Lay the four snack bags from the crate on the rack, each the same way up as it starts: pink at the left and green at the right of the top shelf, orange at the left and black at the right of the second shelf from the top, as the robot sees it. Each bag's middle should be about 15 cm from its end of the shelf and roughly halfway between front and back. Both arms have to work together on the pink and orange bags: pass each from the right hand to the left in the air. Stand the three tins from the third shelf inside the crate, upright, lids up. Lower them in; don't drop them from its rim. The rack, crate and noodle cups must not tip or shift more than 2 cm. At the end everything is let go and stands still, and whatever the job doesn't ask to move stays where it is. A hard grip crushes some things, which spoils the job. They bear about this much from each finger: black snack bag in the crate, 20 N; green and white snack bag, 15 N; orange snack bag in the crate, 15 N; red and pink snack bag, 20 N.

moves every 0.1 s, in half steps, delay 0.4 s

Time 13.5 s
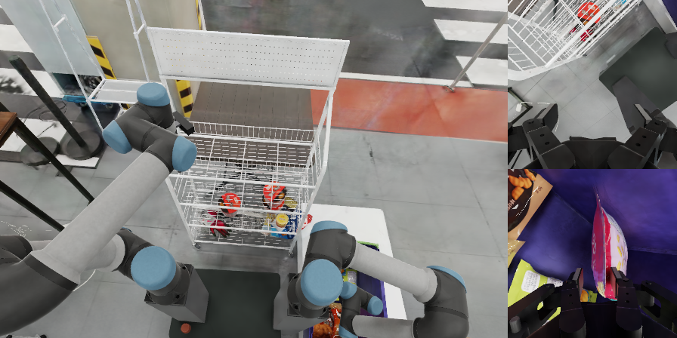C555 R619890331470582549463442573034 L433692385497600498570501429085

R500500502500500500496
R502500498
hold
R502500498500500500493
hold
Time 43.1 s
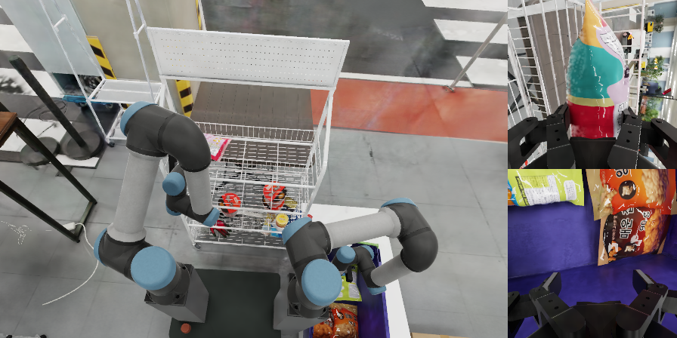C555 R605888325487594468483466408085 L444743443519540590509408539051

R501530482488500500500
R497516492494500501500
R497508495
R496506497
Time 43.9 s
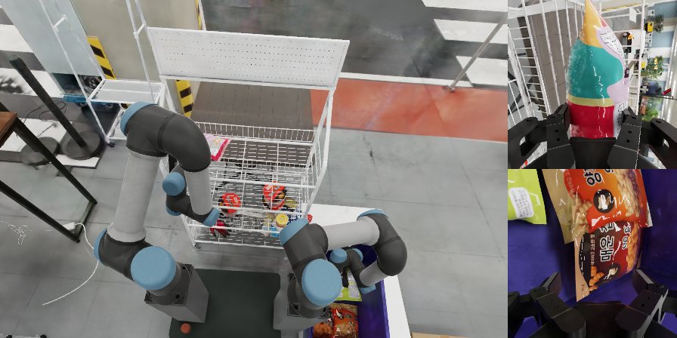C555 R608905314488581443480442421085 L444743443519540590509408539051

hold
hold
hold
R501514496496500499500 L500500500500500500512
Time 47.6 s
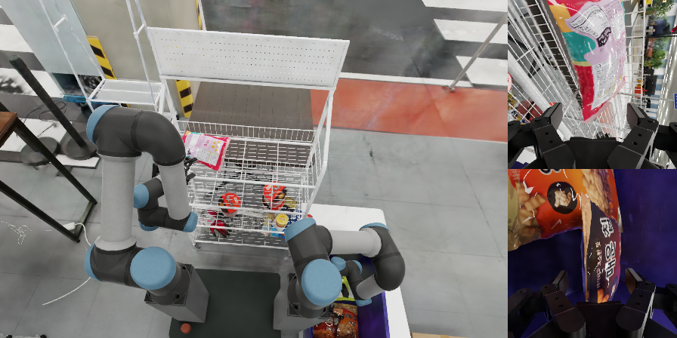C555 R605905296485569429490428432065 L441742417554540574524409533075

hold
R501504506
R500506512
R501506510500500500488
R501504508500500500488
R501502504500500500488
hold
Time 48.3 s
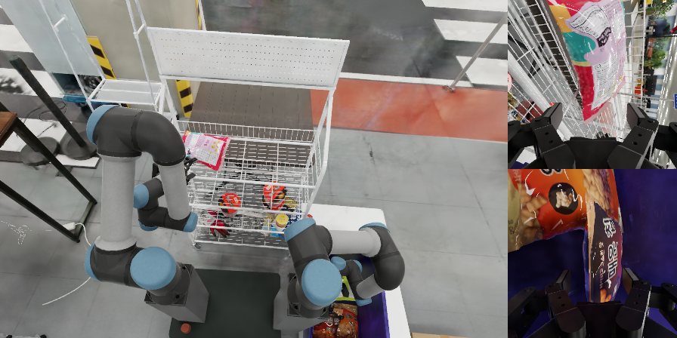C555 R605906296485569429490428432062 L441742417554540574524409533075

R500500502500500500493
hold
hold
hold
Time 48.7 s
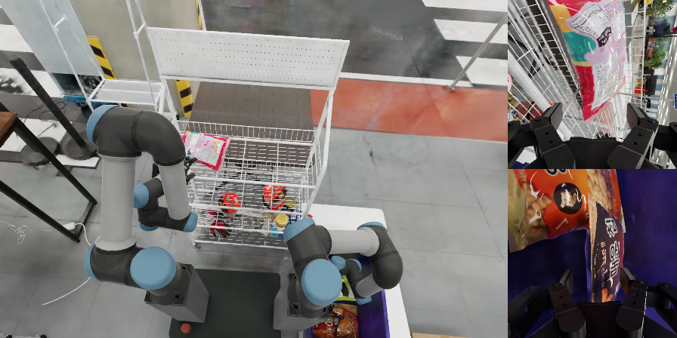C555 R606906297485569429490428431053 L441742417554540574524409533075

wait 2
R500500498500500500506
R501498496500500500506
R500500498500500500496
R500502500
hold
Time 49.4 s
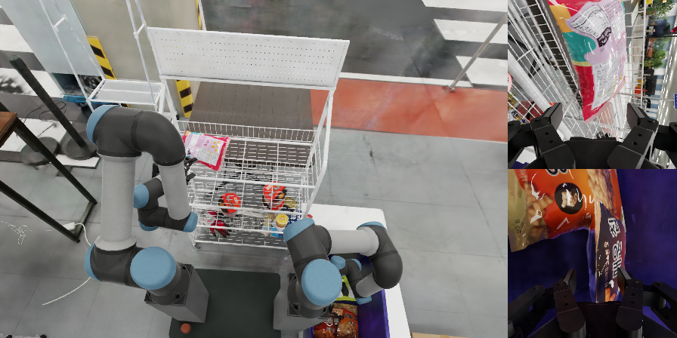C555 R606906297485569429490428432050 L441742417554541574524409533075

R502502500500500500492
hold
hold
hold
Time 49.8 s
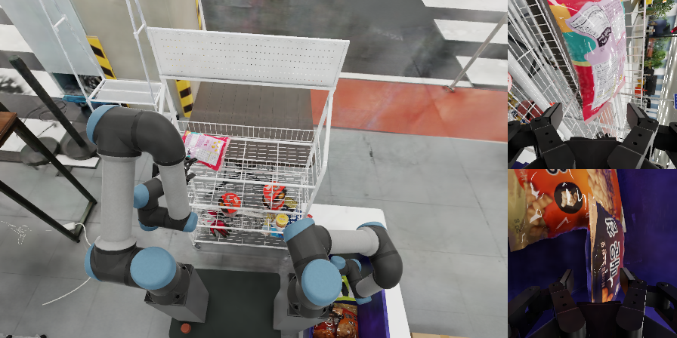C555 R605906297485569429490428431053 L441742417554541574524409533075

hold
hold
hold
R500498498500500500506
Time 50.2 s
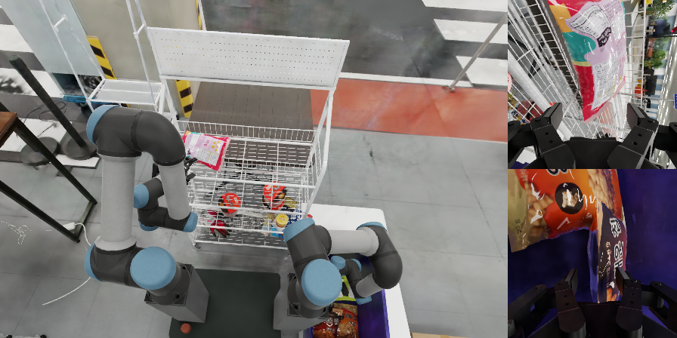C555 R606906297485569429490428431047 L441742417554541574524409533075

R498496498500500500506
R500498500
R500500502
R504500503500500500496
R504500503500500500493
R502500502500500500493
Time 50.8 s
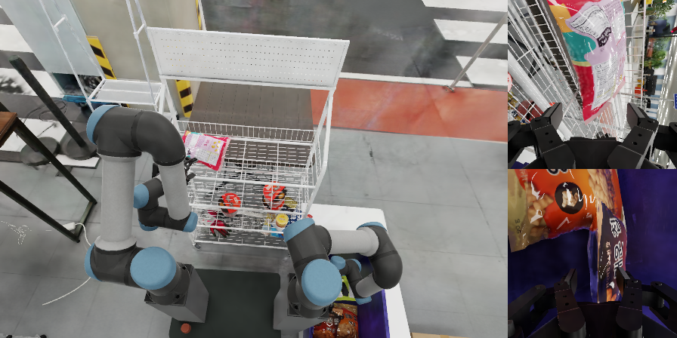C555 R605906297485569429490428431049 L441742417554540574524409533075

R502500502500500500493
hold
hold
hold
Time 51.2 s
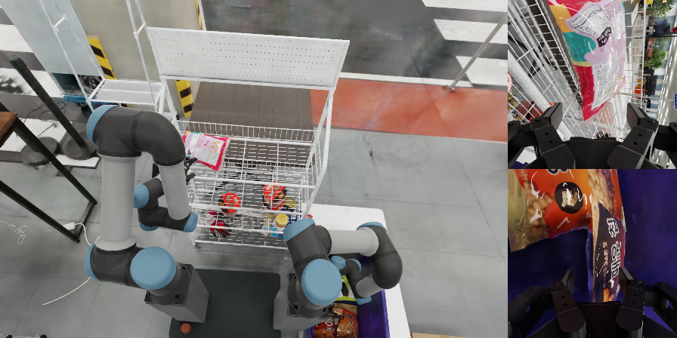C555 R605906297485569429490428431054 L441742417554540574524409533075

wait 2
R498500498500500500506
R499498496500500500506
R500500498500500500496
R500502500
hold
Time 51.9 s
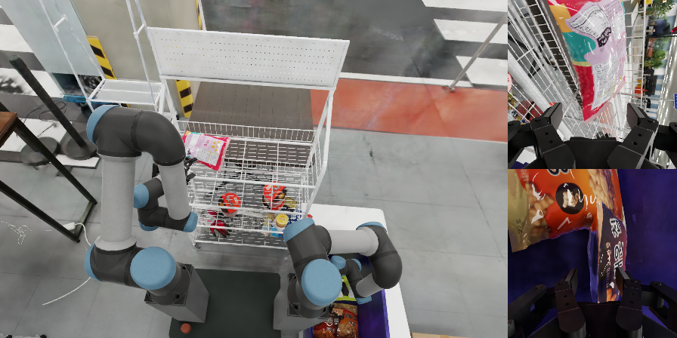C555 R606906298485569429490428431047 L441742417554540574524409533075

R502502502500500500493
hold
hold
hold
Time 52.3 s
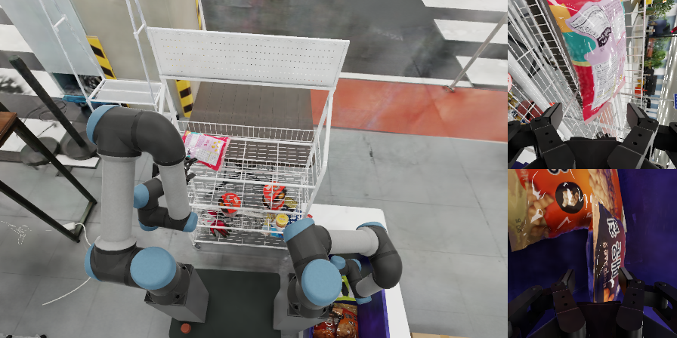C555 R605906298485569429490428431050 L441742417554540574524409533075

hold
hold
hold
R498498498500500500505
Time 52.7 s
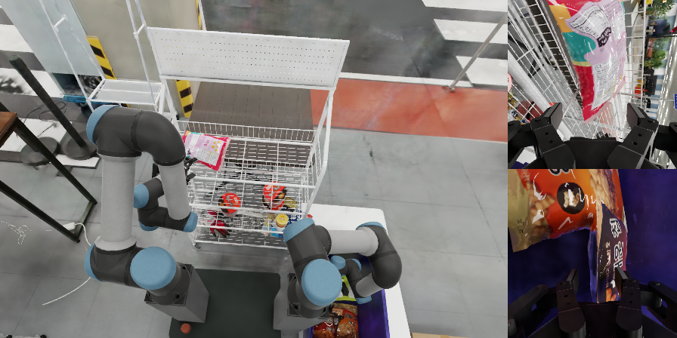C555 R606907298485569429490428431045 L441742417554540574524409533075

R499496496500500500505
R500498498500500500496
R502500500
hold
R504500501500500498494
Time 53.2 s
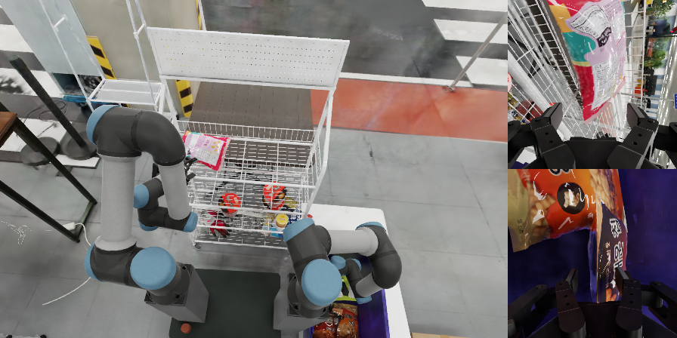C555 R606907298485569429490428431046 L441742418554540574524409533075

hold
hold
hold
hold
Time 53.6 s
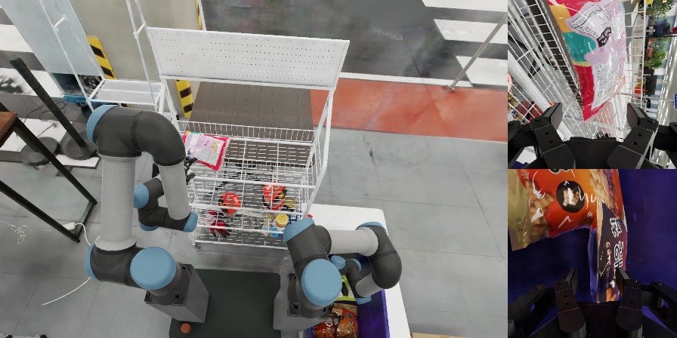C555 R605907298484569429491428431044 L441742418554540574524409533075

hold
hold
hold
R502498498500500500505
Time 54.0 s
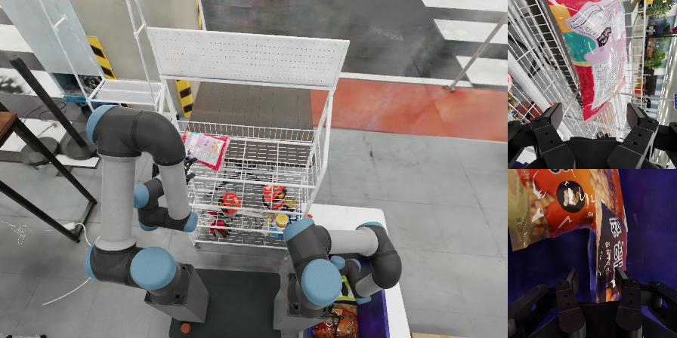C555 R605907298485569430490428431044 L441742418554540574524409533075

R500496498500500500505
R500498500500500502496
R500502502
hold
R500504502500500500494
R498504502
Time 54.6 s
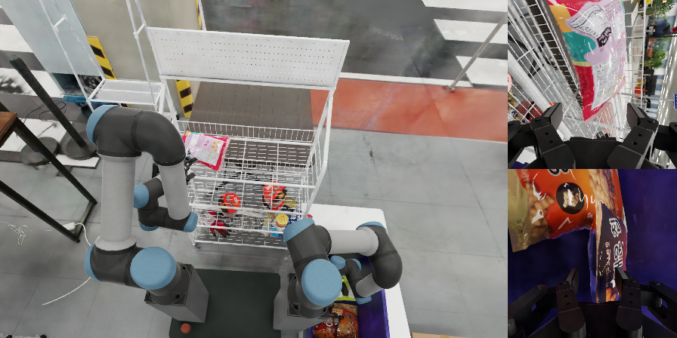C555 R606907298485569430490428431046 L441742417554540574524409533075

R496504501
R496504501
R496504501
R496502499
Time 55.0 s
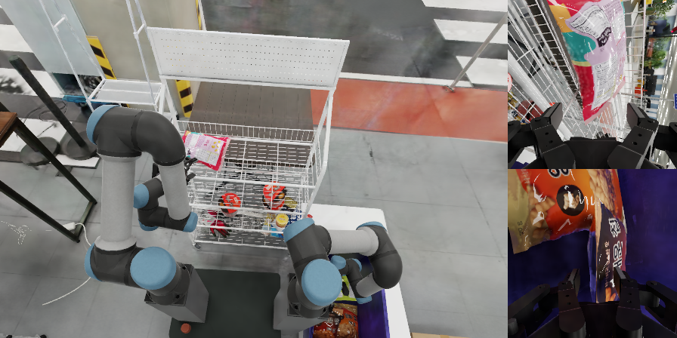C555 R606906298485569429490428431041 L441742417554540574524409533075

R496502499
R496502499
hold
hold
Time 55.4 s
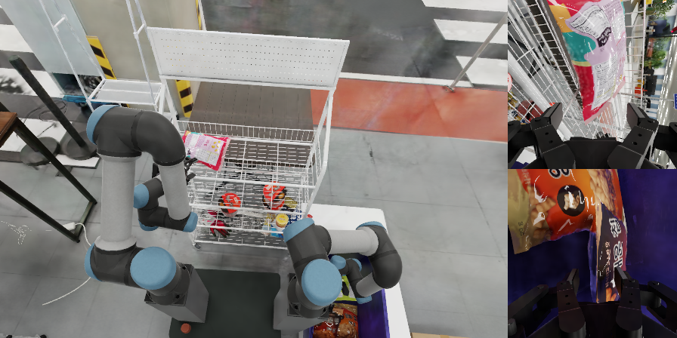C555 R606907298485569429490428431043 L441742418554540574524409533075

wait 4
R500498498500500500505
R501496496500500500505
R500498498500500500496
R502500502
hold
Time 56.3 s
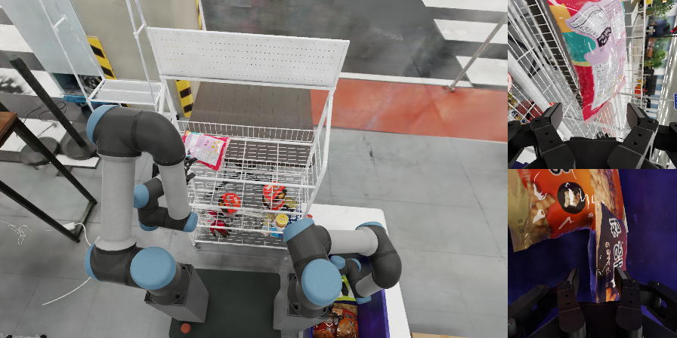C555 R606907298485569430490428431043 L441742418554540574524409533075

R504500503500500500494
hold
hold
hold
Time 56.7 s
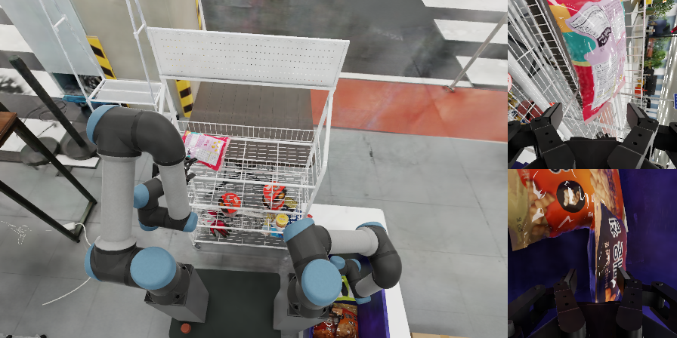C555 R605907298485569430490428431046 L441742418554540574524409533075

hold
hold
hold
R500498498500500500505
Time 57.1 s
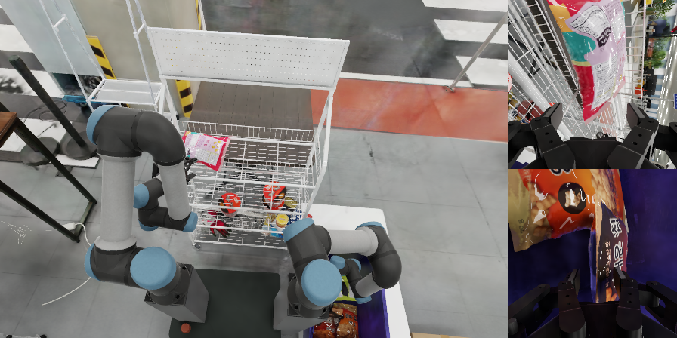C555 R606907298485569430490428431042 L441742418554540574524409533075

R499496496500500500505
R500498498500500500496
R502500502
hold
R504500503500500500493
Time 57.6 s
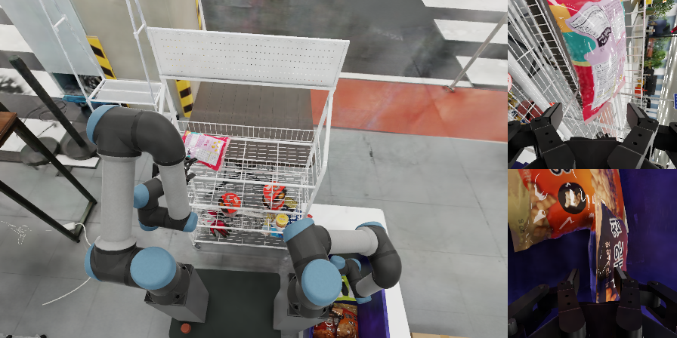C555 R606907298485569430490428431042 L441742418554540574524409533075

hold
hold
hold
hold
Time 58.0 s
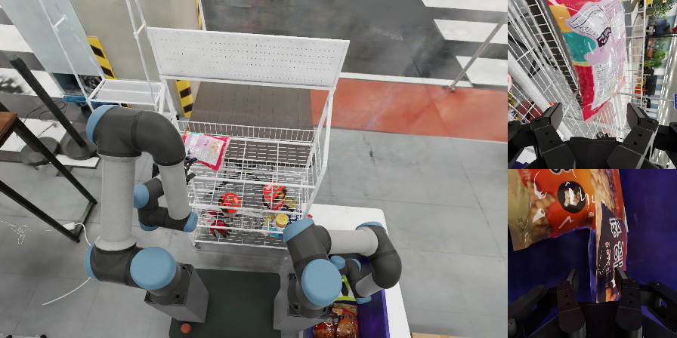C555 R605907298485569430490428431041 L441742418554540574524409533075

hold
hold
R500500498500500500506
R499498496500500500506
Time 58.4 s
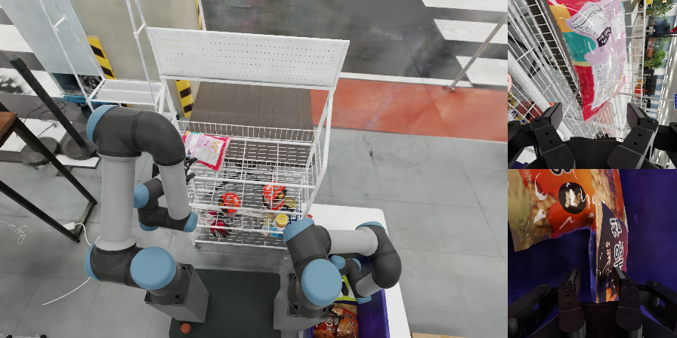C555 R606907298485569430490428431040 L441742418554540574524409533075

R500500498
R500502500
R502502502500500500496
R502500502500500500494
R502500502500500500494
R500500500500500500494
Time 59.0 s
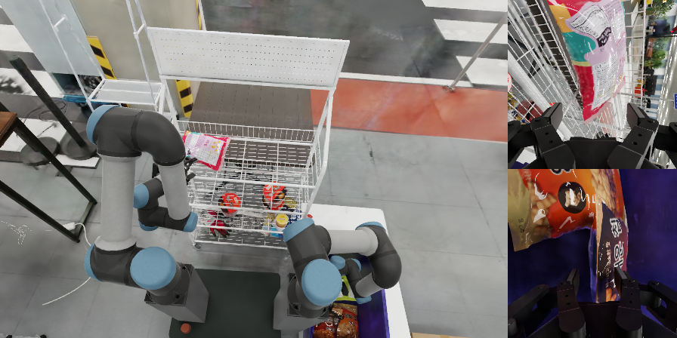C555 R606907298485569430491428431044 L441742418554540574524409533075

hold
hold
hold
hold
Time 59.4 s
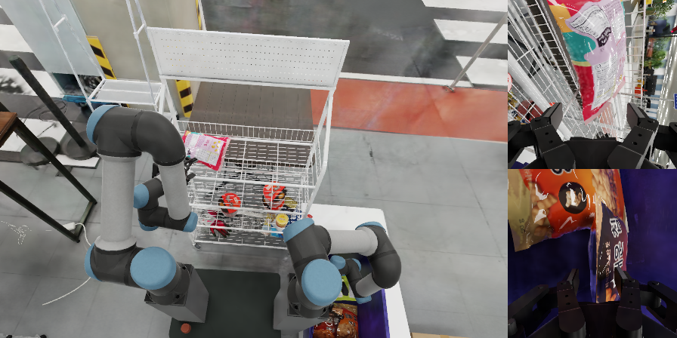C555 R606907298485569430491428431041 L441742418554540574524409533075

R502486502
R501470506
R503446510
R506424515
R506424515
R508430515
R506450511
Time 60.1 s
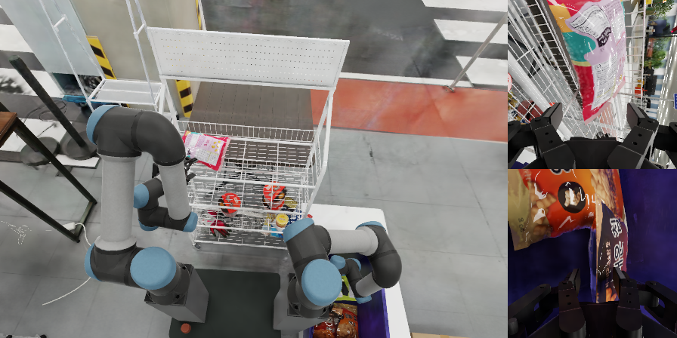C555 R605907298484569430491428431040 L441742418554540574524409533075

R507468509
R505482507
R505490505
R506494503
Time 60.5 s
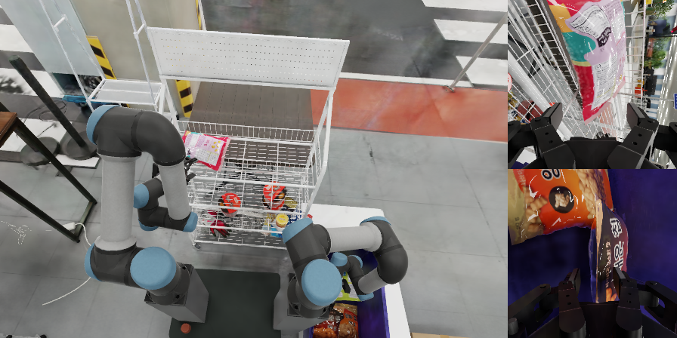C555 R605899300484569429491428431040 L441742418554540574524409533075

R506496503
R506498503
R504498503
hold
